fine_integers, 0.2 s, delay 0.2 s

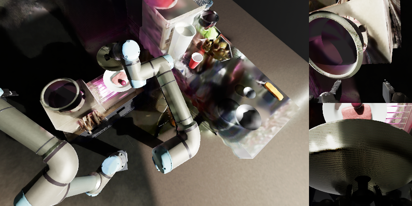R 619 114 585, 62 33 -71, -47 88 0, 35. L 447 671 519, 43 -19 -88, -24 92 -32, 65. Camera 75 16 1185, 32 -14 -94, -17 -98 9
61918,11385,58526,-5756,23012,2375,3511,44693,67135,51903,-4228,26722,-3702,6550

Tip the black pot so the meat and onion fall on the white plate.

59852,32220,51307,-8068,22423,3291,12,44695,67149,51911,-4231,26719,-3711,6624
